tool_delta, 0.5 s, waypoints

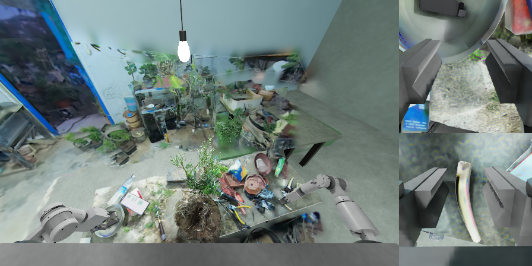R 550 929 354, -7 99 12, 87 0 49, 31. L -459 821 199, 2 99 15, 79 -11 60, 39. Base. Camera 952, 0 68 73, 100 0 0

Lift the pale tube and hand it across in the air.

R500500504500500500472 L500500500500500500502 B500500500
